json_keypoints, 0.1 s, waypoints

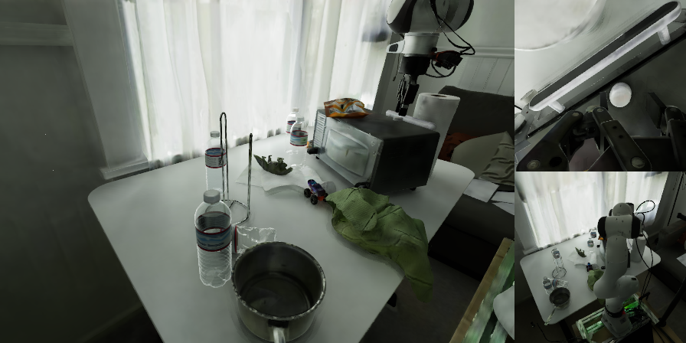R 449 -398 238, 0 0 -100, -56 83 0, 46. Camera 105 493 419, 69 -57 -45, -63 -78 3
{"arm": {"points": [448.9, -397.6, 357.7, 467.4, -425.3, 237.7, 430.0, -370.6, 237.6]}}

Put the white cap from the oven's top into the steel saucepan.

{"arm": {"points": [450.8, -400.2, 339.9, 469.9, -427.4, 219.9, 432.6, -372.2, 220.0]}}
